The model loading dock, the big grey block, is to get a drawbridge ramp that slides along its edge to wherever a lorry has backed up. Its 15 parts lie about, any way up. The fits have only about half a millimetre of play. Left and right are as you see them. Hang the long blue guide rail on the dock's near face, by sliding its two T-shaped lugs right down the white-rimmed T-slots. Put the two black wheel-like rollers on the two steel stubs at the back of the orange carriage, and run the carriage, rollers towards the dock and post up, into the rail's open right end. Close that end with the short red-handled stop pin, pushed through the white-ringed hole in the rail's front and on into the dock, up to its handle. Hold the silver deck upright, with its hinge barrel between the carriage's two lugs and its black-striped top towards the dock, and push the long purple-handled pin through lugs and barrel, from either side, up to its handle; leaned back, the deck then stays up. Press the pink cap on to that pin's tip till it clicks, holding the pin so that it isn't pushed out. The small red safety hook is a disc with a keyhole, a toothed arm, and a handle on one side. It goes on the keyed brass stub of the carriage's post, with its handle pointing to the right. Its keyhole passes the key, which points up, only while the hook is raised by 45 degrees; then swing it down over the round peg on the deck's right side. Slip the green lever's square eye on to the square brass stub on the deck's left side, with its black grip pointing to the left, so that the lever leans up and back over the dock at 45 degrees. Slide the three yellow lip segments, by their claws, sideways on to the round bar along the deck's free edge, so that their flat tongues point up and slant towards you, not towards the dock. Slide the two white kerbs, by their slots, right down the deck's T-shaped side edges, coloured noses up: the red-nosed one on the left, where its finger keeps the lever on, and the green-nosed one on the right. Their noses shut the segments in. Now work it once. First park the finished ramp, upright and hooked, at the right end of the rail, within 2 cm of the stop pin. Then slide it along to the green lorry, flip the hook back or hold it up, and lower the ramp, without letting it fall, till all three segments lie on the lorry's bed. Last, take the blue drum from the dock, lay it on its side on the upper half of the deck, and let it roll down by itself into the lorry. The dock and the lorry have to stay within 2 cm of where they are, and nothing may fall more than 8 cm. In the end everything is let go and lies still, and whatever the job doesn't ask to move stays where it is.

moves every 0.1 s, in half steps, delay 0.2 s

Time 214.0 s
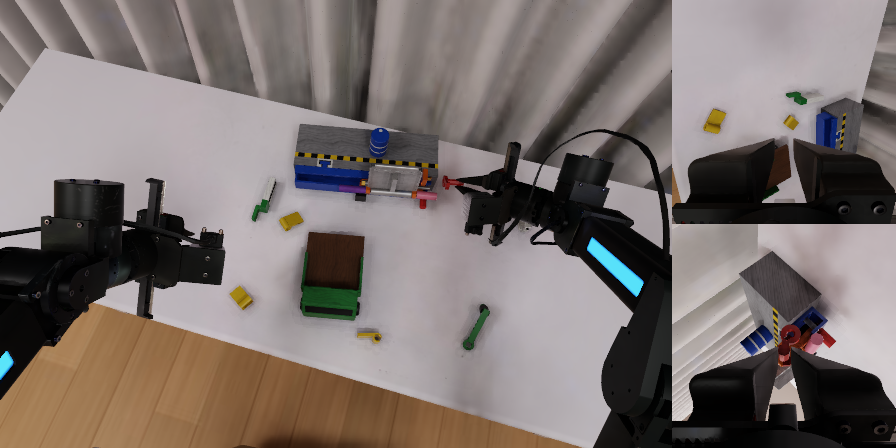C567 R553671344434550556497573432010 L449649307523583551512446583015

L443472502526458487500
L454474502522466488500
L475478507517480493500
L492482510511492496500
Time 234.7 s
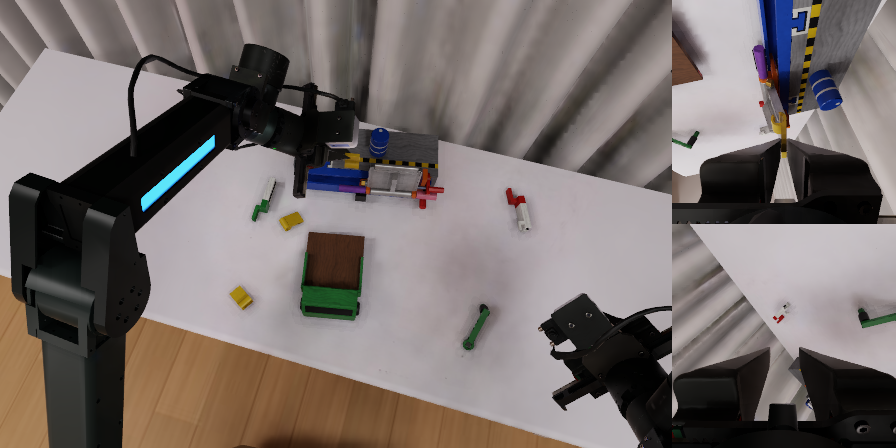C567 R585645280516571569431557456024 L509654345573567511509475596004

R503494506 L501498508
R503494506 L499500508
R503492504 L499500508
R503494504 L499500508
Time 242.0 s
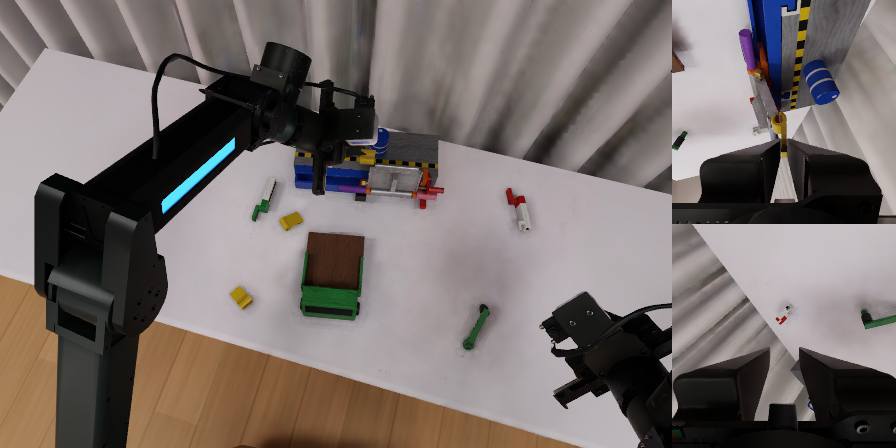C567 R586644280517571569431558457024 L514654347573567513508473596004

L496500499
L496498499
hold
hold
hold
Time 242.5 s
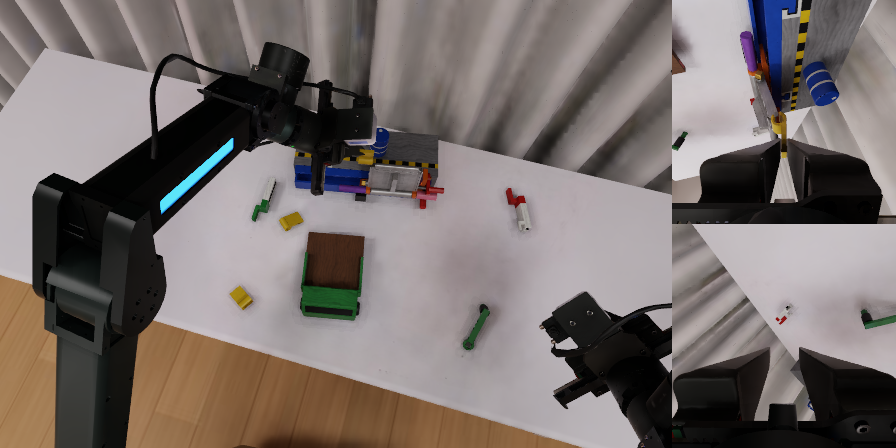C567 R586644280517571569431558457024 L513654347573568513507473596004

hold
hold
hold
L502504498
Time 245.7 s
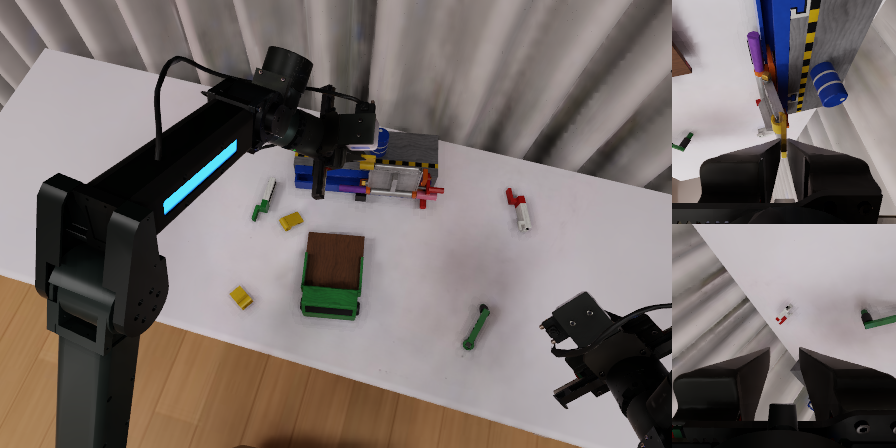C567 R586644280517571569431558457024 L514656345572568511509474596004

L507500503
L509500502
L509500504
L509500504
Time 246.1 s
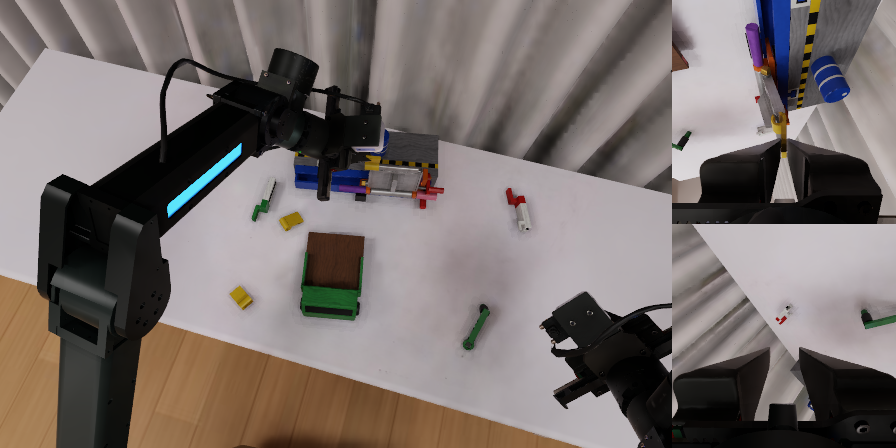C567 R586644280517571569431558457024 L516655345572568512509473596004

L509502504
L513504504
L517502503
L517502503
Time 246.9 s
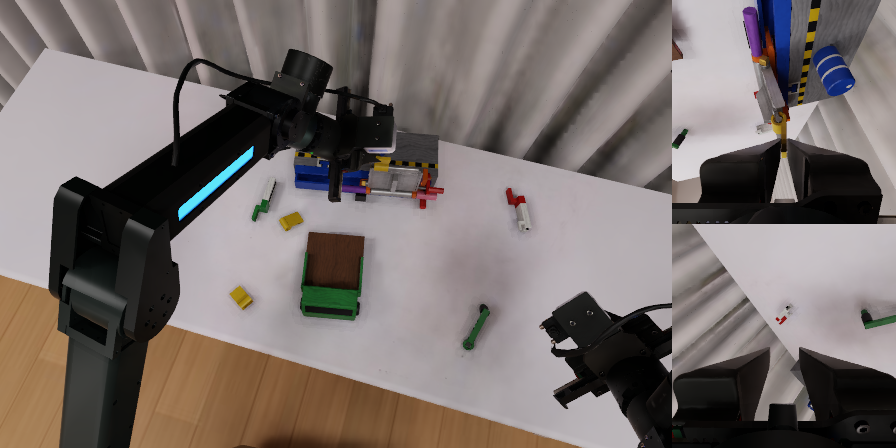C567 R586644280517571569431558457024 L520655344572568512509474596004

L503502508
L501502506
L501502504
L501502504
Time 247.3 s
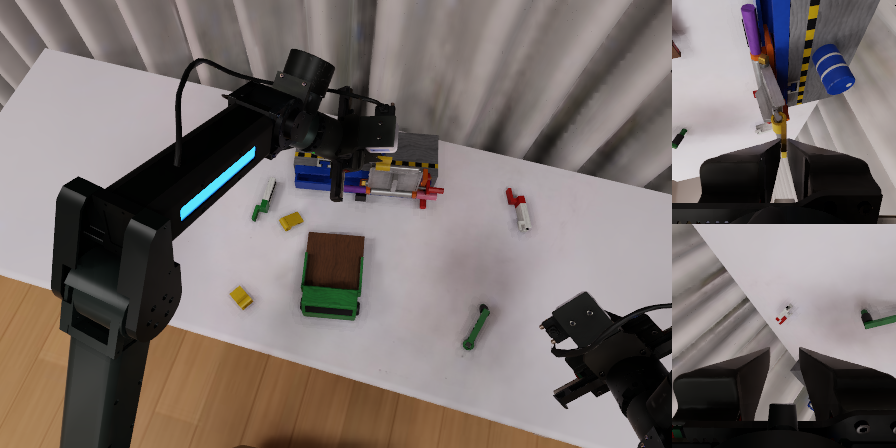C567 R586644280517571569431558457024 L521655344572568512509473596004

hold
hold
hold
hold
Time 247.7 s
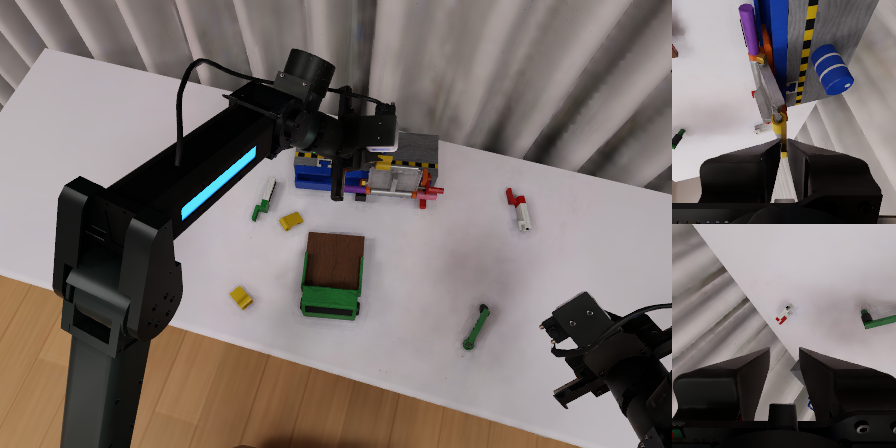C567 R586644280517571569431558457024 L521655345572568513509473596004

L500502500500500498514
L500502500500500498510
L500500500500500500507
L497502496
L497502496
hold
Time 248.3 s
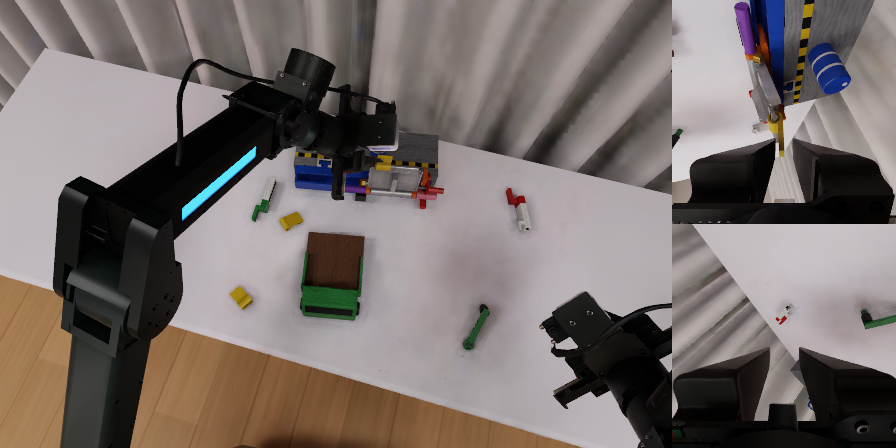C567 R586644280517571569431558457024 L521655345572568513508472596013

hold
hold
hold
hold
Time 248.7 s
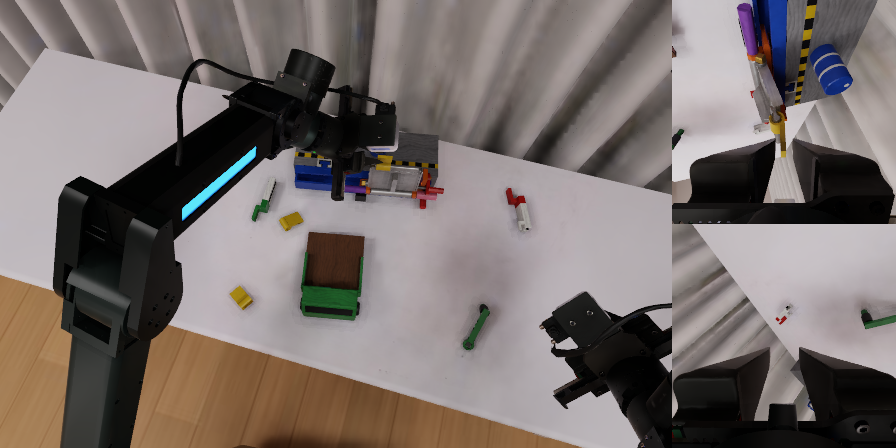C567 R586644280517571569431558457024 L521655345572568513508473596013

hold
L489490498
L479480496
L470472493498500500523
L462470495498496500523
L451502487491486508513
L443528480484476515500
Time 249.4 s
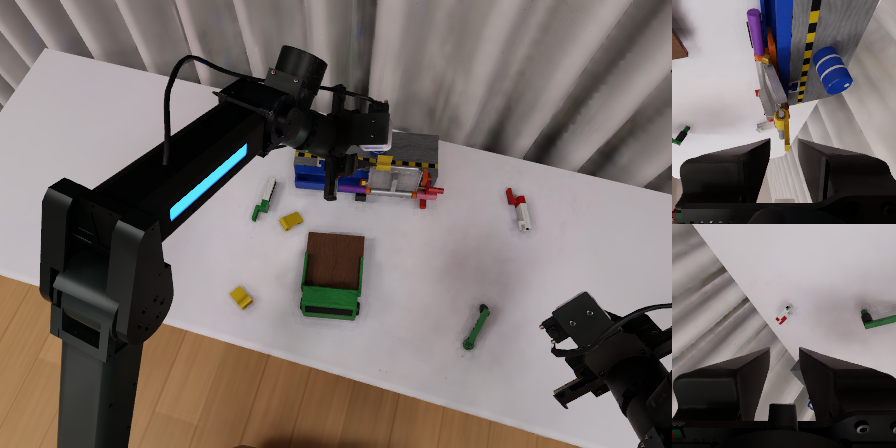C567 R586644280517571569431558457024 L517653344572569512508475596028

L429552479478462524500
L421560478475454527500
L413562480477450529500
L410564478477448529500
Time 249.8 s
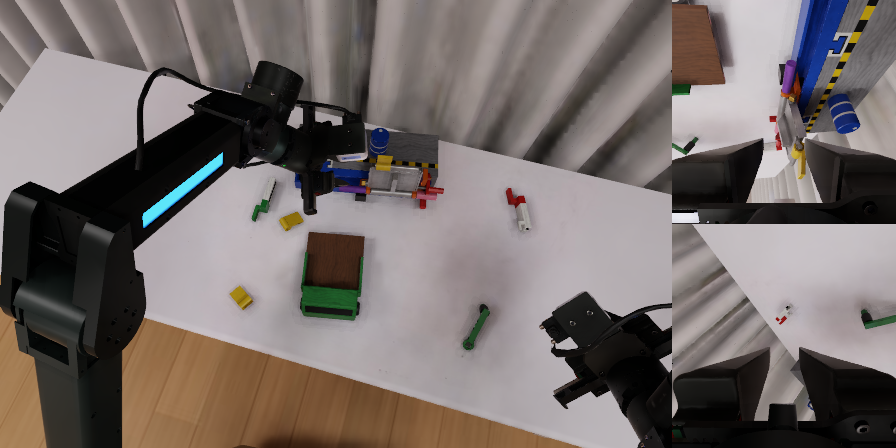C567 R586644280517571569431558457024 L506660339562578513495487599035

L409562480481448530500
L413558480483450530500
L422552484486456525500
L431546488490460522500
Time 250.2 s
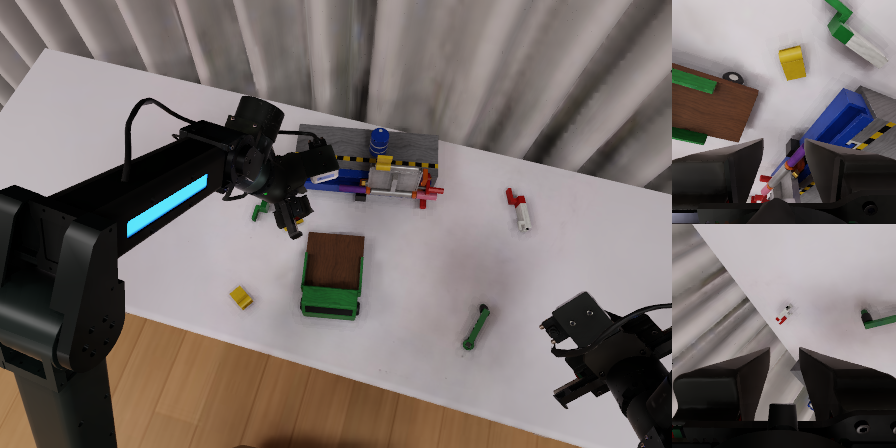C567 R586644280517571569431558457024 L489673332541590515466500594035

L464542501497474515500
L492542510501488508500
L504528511
L503512506
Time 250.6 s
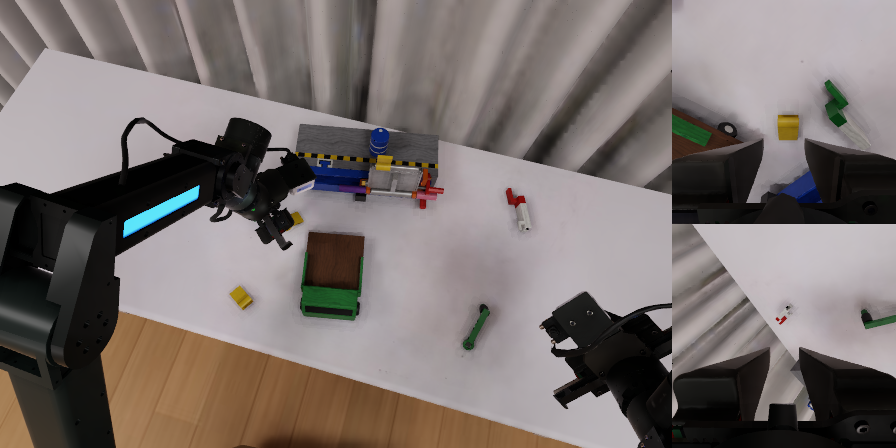C567 R586644280517571569431558457024 L479682330527595515447501585035

L499500508
L499500506
L499500504
L499500504
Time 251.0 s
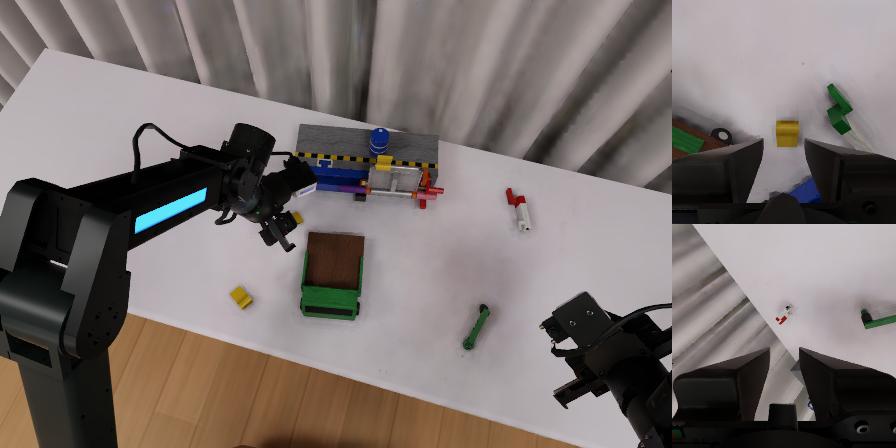C567 R586644280517571569431558457024 L479684330526595516447501585035

hold
hold
hold
hold
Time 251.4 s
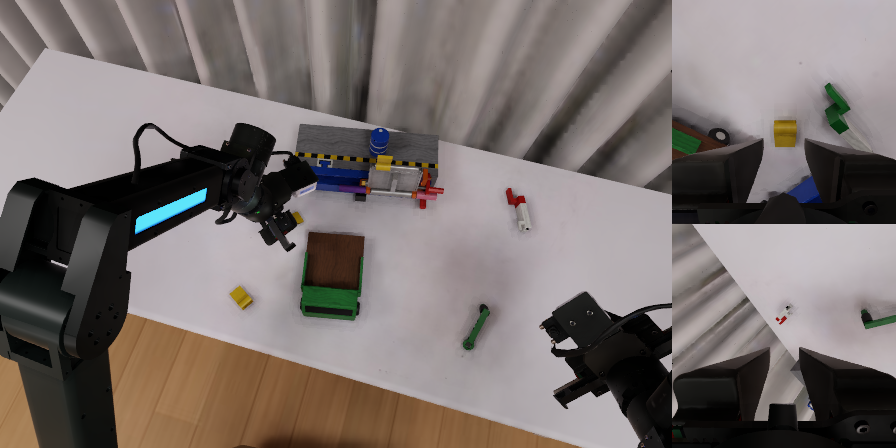C567 R586644280517571569431558457024 L479684331526595517447500585035

L500508502
L501516504498500500500
L500514502
L501510504
L503510506
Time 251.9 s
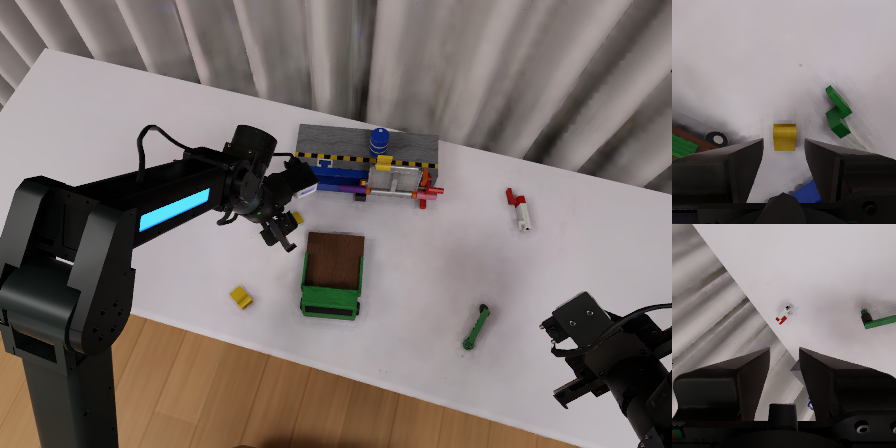C567 R586644280517571569431558457024 L479686331525595516447500585035

L503512506
L505510505
L505508505
L505508505
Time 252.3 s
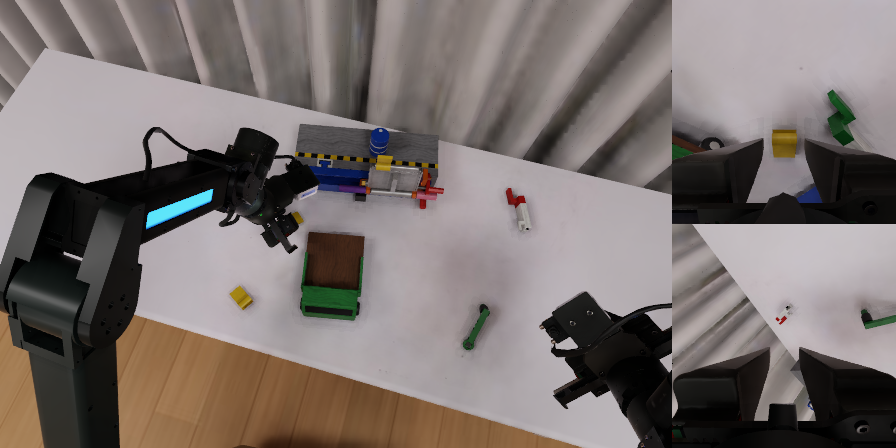C567 R586644280517571569431558457024 L479689331525596516447500585035

L503508504
L501504504500500500465
L500502502500500500464
L500500502500500500478
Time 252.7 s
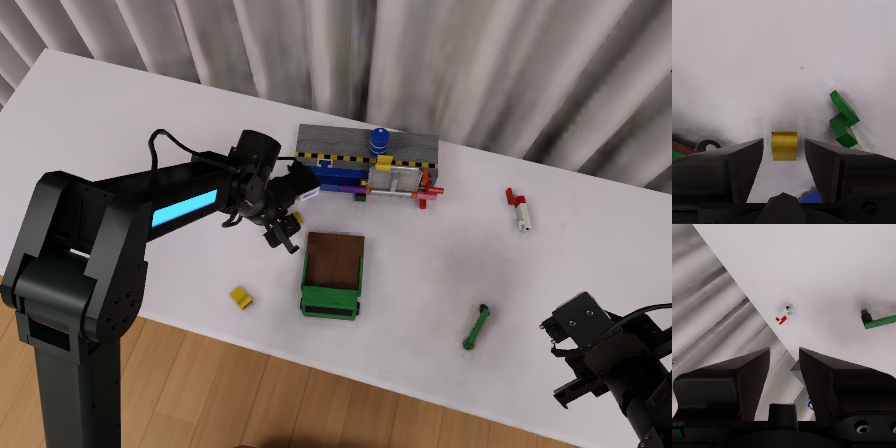C567 R586644280517571569431558457024 L480690331525595516447500585029

L500500502500500500478
L500500502500500500478
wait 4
R481504508502500510493 L500484498
R462506515501498518493 L500466498
R434510527504496532495 L503444495
R419512533503494540500 L508430497
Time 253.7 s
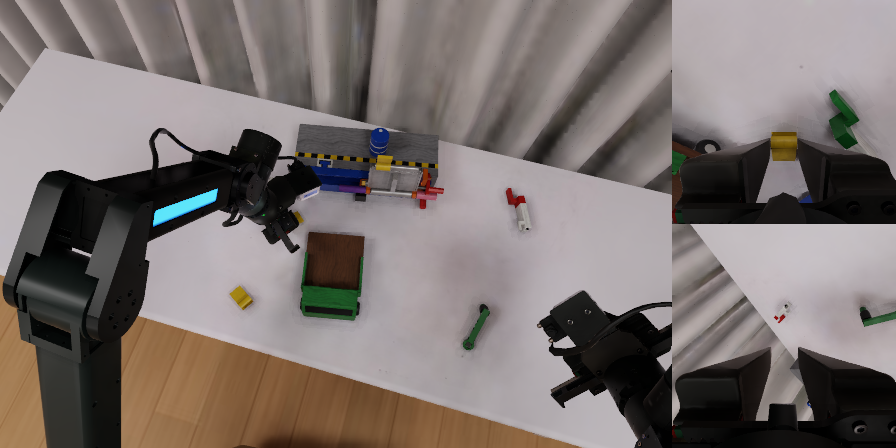C567 R584644281515571569430556457021 L480690331525596515447501585023

R403516538501494549500 L514420487503512495490
R394516542498494553500 L519412480503522493490
R390516545494496554500 L521426480505548485490
R390514545490496555500 L521448480510568478490
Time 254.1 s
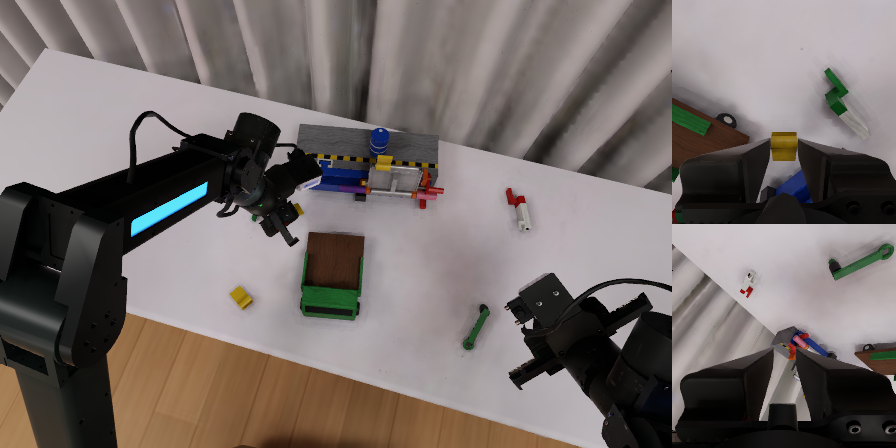C567 R568647287494572569420538453018 L481677330526595515449500586023

R390514545486496554500 L516468479516580475490
R390514543484496554500 L513470483521580472490
R390514543479496551500 L517470485527580469490
R390514543475494549500 L519470484530578466490
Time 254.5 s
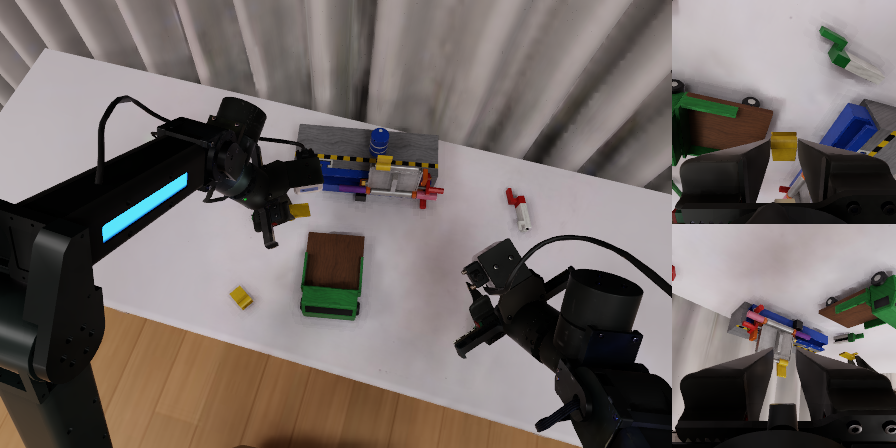C567 R547651295467571562415506448018 L484669327543590508486498599023

R390514541470494548500 L519474484536574463490
R391516538466494547500 L519478482537570461490
R393518536463494543500 L519480480541566460490
R395518536463492539500 L517482481545564457490
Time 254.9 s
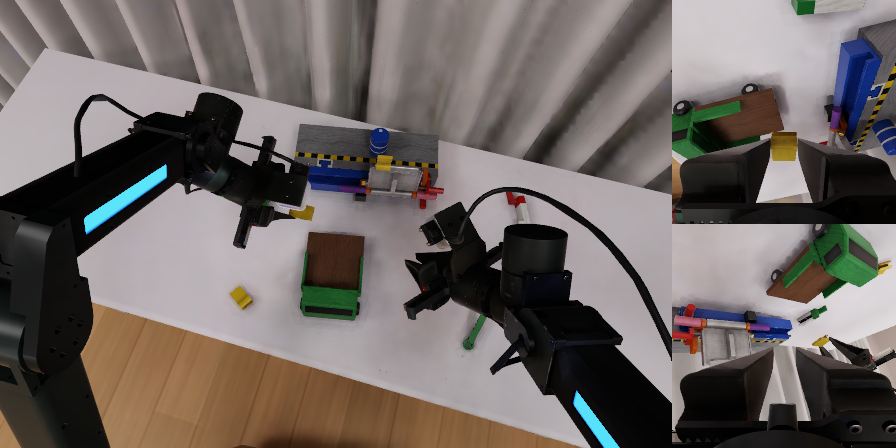C567 R527654304444567549420472447018 L487665326562578501528477593023

R407520527463494531500 L517484483551560456490
R421520523466494525500 L515486483553554456490
R442526515478498514500 L517490483549544458490
R455532510489500506500 L517496481546538463490
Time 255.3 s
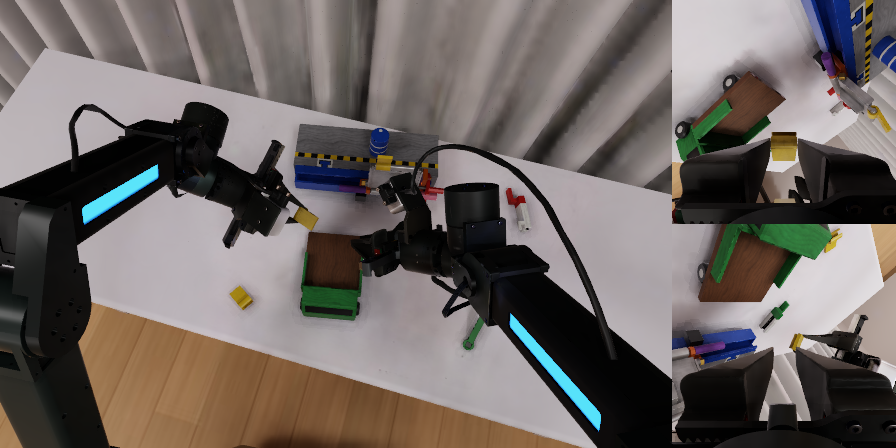C567 R508657311428561532432444453018 L489662323579561494549444567023

R477522506 L518516478528522476490
R493510505 L520532478514510487490
R503506506 L514524485503504493490
R503506504 L509506492
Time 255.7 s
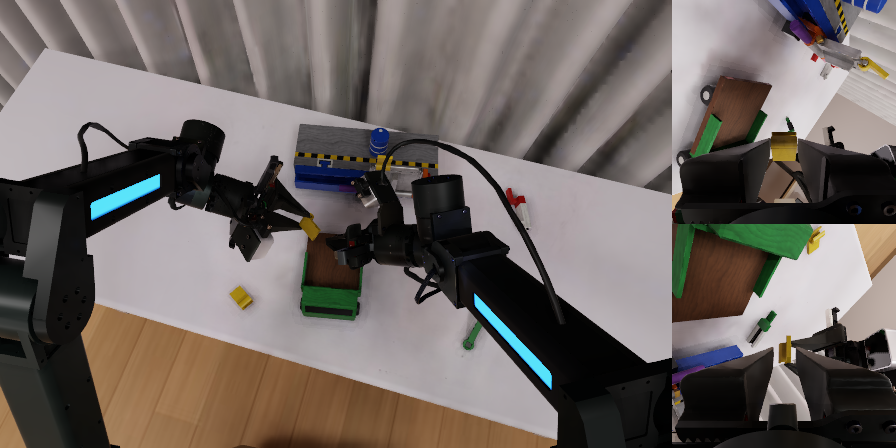C567 R500660312424560527435437457018 L492664321587548491547422541023

R503506504 L503496495
R503508504 L502494498
R502506502 L500496498
R502504502 L501496496
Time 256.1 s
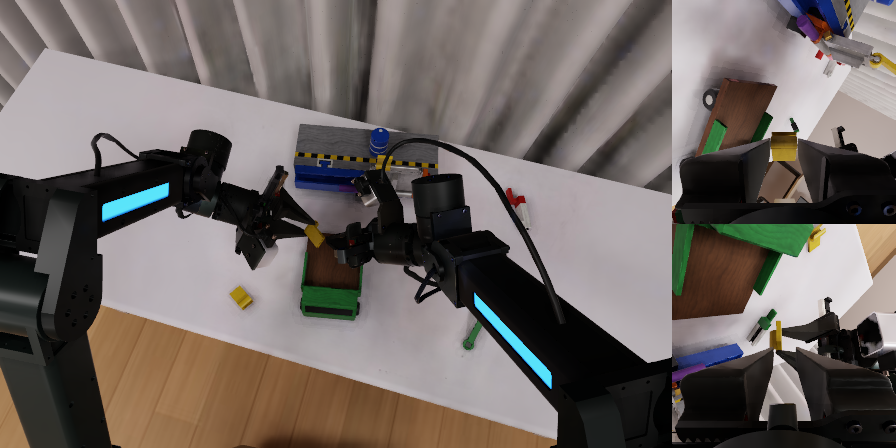C567 R500660313424560527435437457018 L493667320587548490547421539023

L501498496
hold
hold
hold
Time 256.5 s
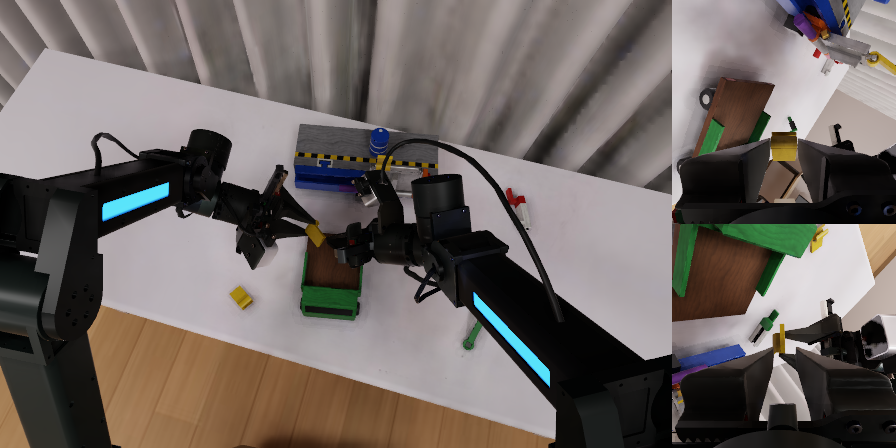C567 R501661313425560527435438457018 L493666319588546490546421540023

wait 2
R492506501502498498500
R485510505
R484510503
R486508503
